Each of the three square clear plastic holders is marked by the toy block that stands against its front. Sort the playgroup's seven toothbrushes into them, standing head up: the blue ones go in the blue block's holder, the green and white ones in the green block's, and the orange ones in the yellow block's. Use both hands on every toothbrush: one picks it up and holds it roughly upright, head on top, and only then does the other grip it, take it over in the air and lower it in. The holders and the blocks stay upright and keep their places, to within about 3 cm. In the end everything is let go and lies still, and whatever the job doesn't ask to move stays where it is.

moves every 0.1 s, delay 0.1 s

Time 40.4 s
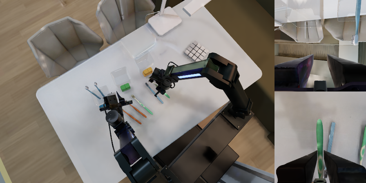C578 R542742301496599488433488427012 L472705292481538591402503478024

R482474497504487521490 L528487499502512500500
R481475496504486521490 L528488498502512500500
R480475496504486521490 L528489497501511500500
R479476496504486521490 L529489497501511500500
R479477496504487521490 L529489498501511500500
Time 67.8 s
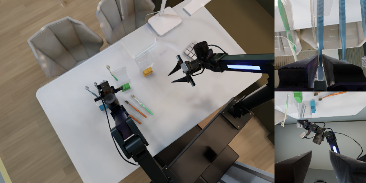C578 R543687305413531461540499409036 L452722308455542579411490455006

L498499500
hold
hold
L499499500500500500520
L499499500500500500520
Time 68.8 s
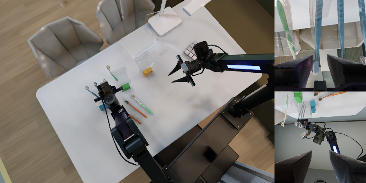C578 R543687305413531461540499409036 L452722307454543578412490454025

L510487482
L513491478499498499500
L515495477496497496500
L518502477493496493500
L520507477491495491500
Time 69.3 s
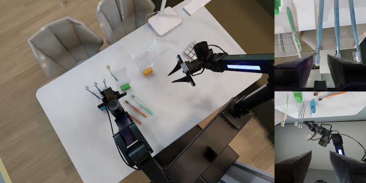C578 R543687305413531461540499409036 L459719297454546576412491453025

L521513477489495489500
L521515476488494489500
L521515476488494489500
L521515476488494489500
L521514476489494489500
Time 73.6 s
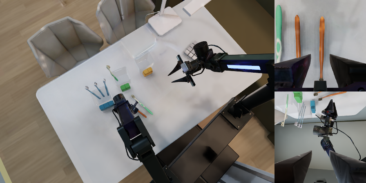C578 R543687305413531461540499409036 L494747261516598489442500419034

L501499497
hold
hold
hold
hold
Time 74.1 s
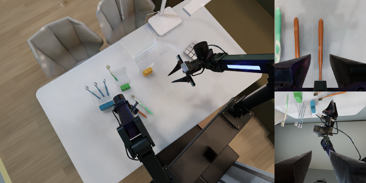C578 R543687305413531461540499409036 L494747260517598487441500419034

L500503500
L500506500
L500506501
L500507501
L499508502
L499507502
L499508502
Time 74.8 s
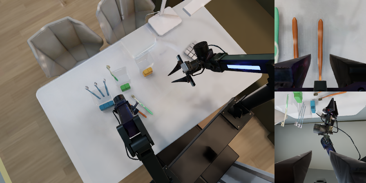C578 R543687305413531461540499409036 L495749260517598487441499419034

L499508502
L499507501
L499507501
L499509502
L500508501
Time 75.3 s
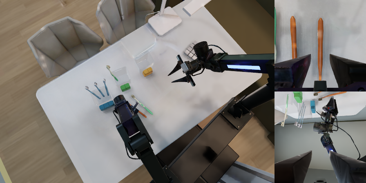C578 R543687305413531461540499409036 L494752260517598487441499419034

L500508502
L499508502
L500508501
L500507501
L499508502
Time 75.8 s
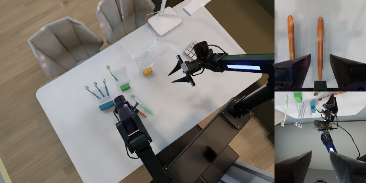C578 R543687305413531461540499409036 L495755260517598487441499419034

L500508501
L500508502
L499508502
L499507501
L500500500
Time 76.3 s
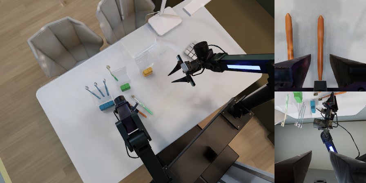C578 R543687305413531461540499409036 L494757260517598487441499419034

L500500500
hold
L499501502
hold
hold
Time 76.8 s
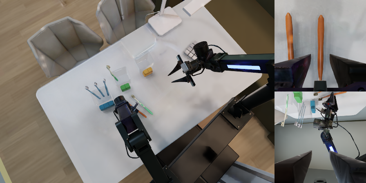C578 R543687305413531461540499409036 L494757260517598488441500419034

hold
hold
L500501500500500500465
L500500501500500500465
L500499501500500500478
L500500500500500500490
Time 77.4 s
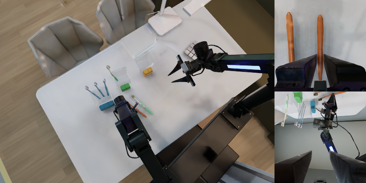C578 R543687305413531461540499409036 L494757260517598488442500419011

L500500500499500500490
L500499500499500500490
L501495499
L501490498
L502481501504503501490
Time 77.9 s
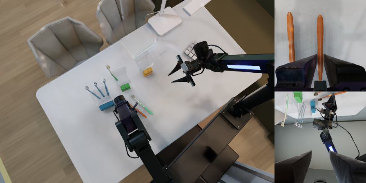C578 R543687305413531461540499409036 L494756260518598487441500419011

L501474503508505502490
L503468509513509503490
L505465514517511504490
L504475512513509503490
L506476516512508502490
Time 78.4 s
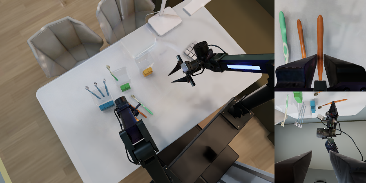C578 R543687305413531461540499409036 L496743262513599500433509426011

L509474518513509502490
L510473519513508502490
R497500500 L511475522515510503490
R495500500 L513476523517511503490
R492500500 L516476528520513504490
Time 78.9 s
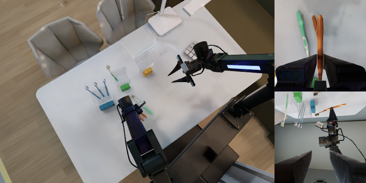C578 R542687304413531461541499409036 L501733268511598516424519438011

R491500501499500501500 L516476530521513504490
R491500501 L515476530520513504490
R491499501499499501500 L515475530521513504490
R491499500 L515475530521513504490
R492499500499499502500 L516475530521513504490
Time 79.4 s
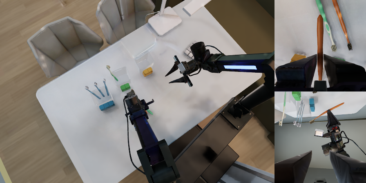C578 R539687304413529459542498409036 L508723279512590541412529461011

R492499500 L515475530521513504490
R491499500499499502500 L515474529521514504490
R491498499499498502500 L514476526522514504490
R491499499 L513477524522514504490
R491498500499499502500 L510481519522514504490
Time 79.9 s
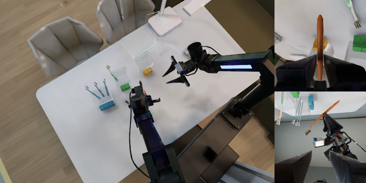C578 R536687303414527457543497410036 L515714289518576562406531488011

R491499500499499502500 L507483516522514504490
R491499500499499502500 L505486513522514504490
R491499499499499502500 L505486513522513504490
R492499499499499502500 L506485513523514504490
R492498500499498502500 L506484512523514504490
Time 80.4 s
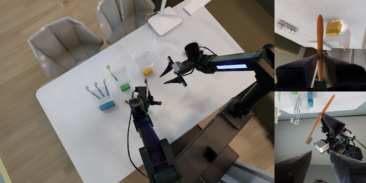C578 R532687303414524456545496411036 L518711294528557577405526516011

R491498500 L505484511523514505490
R491499499499499502500 L506484510522514505490
R494500499 L505487507516509504490
R495500501499499501500 L504487506515509503490
R494499500 L504487507516510503490
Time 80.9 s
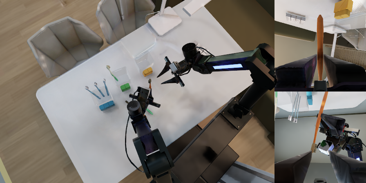C578 R529687302414522454547496412036 L520708297540537584408514537011

R495500499499499501500 L504489505514509503490
R494500499 L505488505513508503490
R493500500 L505488505513508503490
R495500500 L503491504510506502490
R497500501 L502493502506503501490
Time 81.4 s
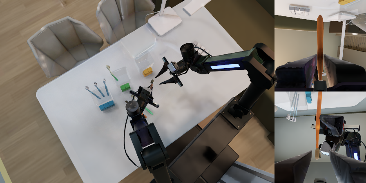C578 R527687302414520452548496412036 L522705300549524584413504549011

R498501502 L501495501503502501490
R498501502 L501495500
R498501502 L501496500
R498500502 L500496499
R498500502 L500496500
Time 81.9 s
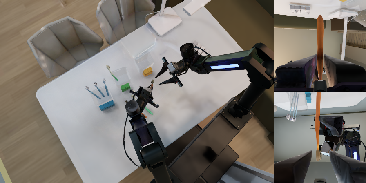C578 R527687302414520452548496412036 L522705300550523584414502551011

L501496500
L501496500
L501496500
L501496500
L501496500
L501496500
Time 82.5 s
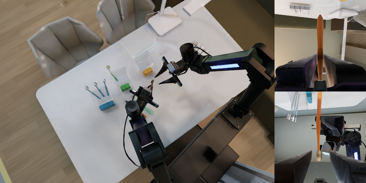C578 R526687302414520453548496412036 L522705300550523583414502551011

L501497500
L500497500
hold
hold
hold
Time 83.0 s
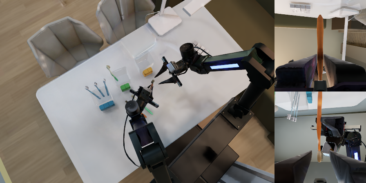C578 R526687302414520453547496412036 L522704300551522583414502552011

hold
R496502498499500501500
R492504496
R487505494
R485504493
R487503494
R490502495
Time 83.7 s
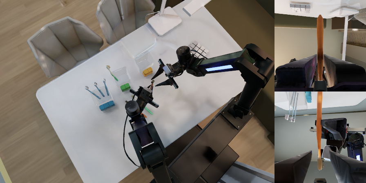C578 R521689299414519452548496412036 L522704300551522583414501552011

R495501498500500500465
R498500500500500500465
R500500501500500500478
R501500500499500500494
R501500500499500500494
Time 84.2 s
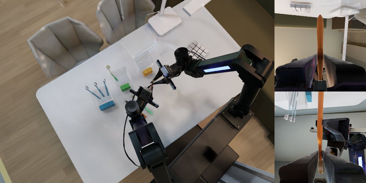C578 R519689299414519453548496412007 L522704300551522583415501552011

R501500500499500500494
L500500500500499500525
L500500500500499500525
L498500496500499500520
L495501492
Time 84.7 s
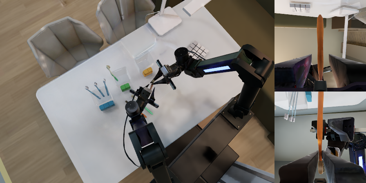C578 R519689299414519453547495412007 L522703300551521584414501552033

R499501505500502499494 L491504487496497499500
R497501509500505498494 L491507484492495498500
R492501518500510497494 L493513484486492498500
R489501525500513496494 L493518485482490497500
R487499532501514496494 L494522487481488497500
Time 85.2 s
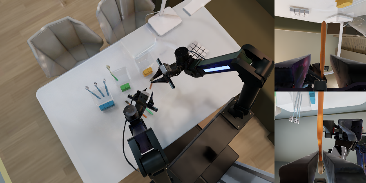C578 R518689303411521459541494409007 L519705294545529584411508545035

R487500534501514496494 L495525487480488497500
R487502534500514496494 L496525488480488497500
R486503533500514496494 L497525489480487497500
R486502534500514495494 L497525489480487497500
R487501534500514495494 L497525489480487496500
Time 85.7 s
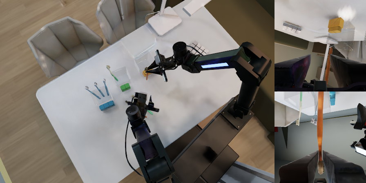C578 R512690317406527479520493402007 L517715289531552580405521524035

R488502534500514495494 L496525489480487496500
R487503534499514496494 L497524489480487497500
R487502534500514496494 L498524489480487497500
R487502534500514496494 L498524488480487497500
R488502534500514496494 L497525488480487497500
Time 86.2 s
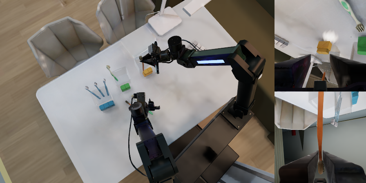C578 R505690332406533498499493400007 L516725285520572566404528498035

R488503534500514495494 L497526487479487497500
R488506533500514495494 L498525488479487497500
R488508532500514495494 L499524488480487497500
R489517528499514496494 L499520488480487497500
R491522525500514496494 L499517489479487497500
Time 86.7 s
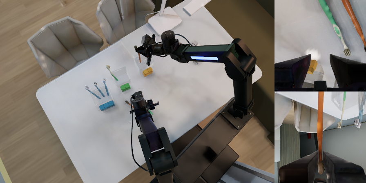C578 R500693348410539518478494403007 L515734281513588546408528472035

R494528518500514496494 L499514490479487497500
R495529513501514496494 L500514489479487497500
R496529508501512498494 L500513489479487497500
R498529505501510499494 L500513489479487498500
R499524504501506500494 L501512489478487498500
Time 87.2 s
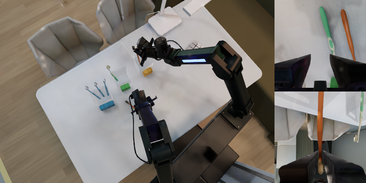C578 R498707353418545535459496409007 L514740280512597522417522449035

R499520503502503500494 L501512488478487498500
R499514502 L501512487478487498500
R498509502 L500512487478487498500
R498506502 L501511487480489498500
R498506502 L501509488483491498500
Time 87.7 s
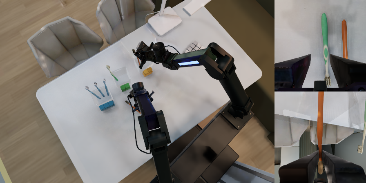C578 R498716353419546537456496410007 L514745280514599497429508430035

R498507502 L501505489489495500500
R498507502 L501502490493498500500
R498507502 L500501492496499501500
R499508502 L500501494497500501500
R499504502 L500502494497500501500
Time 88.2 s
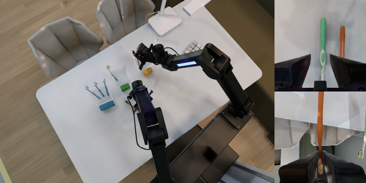C578 R498721353419546537456496410007 L515746278517598489433503426035

R499503502 L499501495497500501500
R498503502 L499501495497500501500
R499504502 L500501494497500501500
R499506502 L500502493497500501500
R499505502 L500502493497500501500
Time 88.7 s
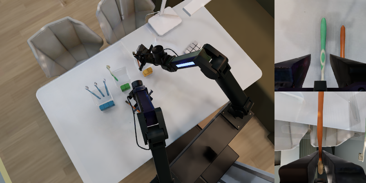C578 R498723353419546538456496410007 L515746278517598489433503425035

R499503502 L499501495497500501500
R499500502 L499501496497500501500
R499498502 L499501495497500501500
R499499502 L500502493497500501500
R499499502 L500502493496500501500
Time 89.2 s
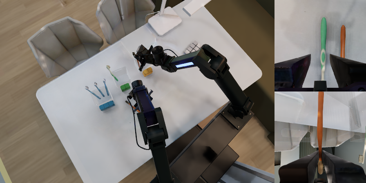C578 R498725353419546538456496410007 L515746278516598489433503425035

R499499502 L500501494497500501500
R499499502 L500501494497500501500
R499499502 L500501493497500501500
R499499502 L499501495
L499501495
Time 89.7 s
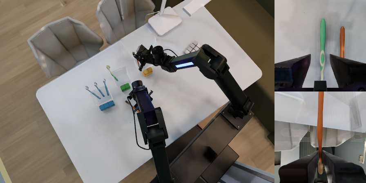C578 R498725354419545538456497410007 L515746278517598488433502425035

L499500495
L499500495
L499500495
L499500495
L499500495
L500500496
L500500497
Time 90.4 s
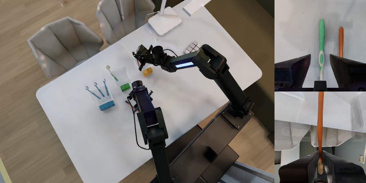C578 R498724354419545538456497410007 L514746277516598487433501425035

hold
hold
hold
R500500500500500500520 L500506499
R500500500500500500520 L500511499
R500500500500500500515 L500518499
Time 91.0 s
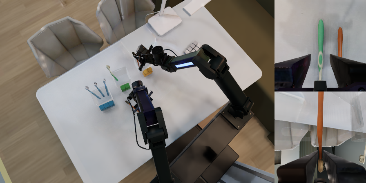C578 R498724354419545538456497410017 L515747277516598486433500425035

L500521501
R504498498 L500521502
R509496496 L500519502
R514492493 L500515502
R517487494 L500512502
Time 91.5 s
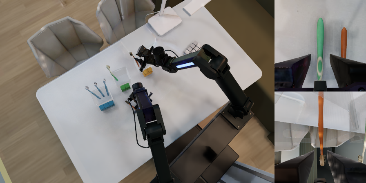C578 R500724352420546538456497410025 L515756276516598485433500425035

R516485492 L500507501500500500465
R515485489 L500503501500500500465
R511485485500498501500 L500503500500500500478
R508485482500496502500 L500503499500500500489
R506485480500493502500 L500503499500500500489
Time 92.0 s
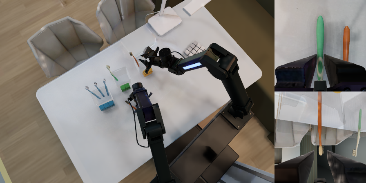C578 R507719348419545538456498410025 L515757277516598486433500425012

R505486479500491503500 L500502499500500500489
R504485479500491503500 L500496499
R504485479500491503500 L500489499
R504485479500490503500 L500480500504503501490
R503485478500490503500 L500475502508505501490
